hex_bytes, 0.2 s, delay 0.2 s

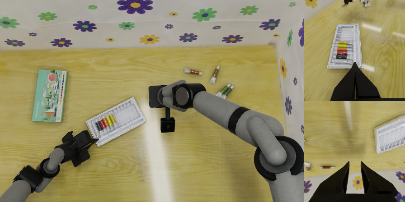R 29 1015 248, -13 96 24, -99 -11 -8, 30. L -191 1056 105, 68 63 38, 47 1 -88, 0. Camera 1081, 0 97 22, 100 0 0

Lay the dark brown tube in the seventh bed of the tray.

7646B480D8667D38B1A447F78047F6800800800FFF
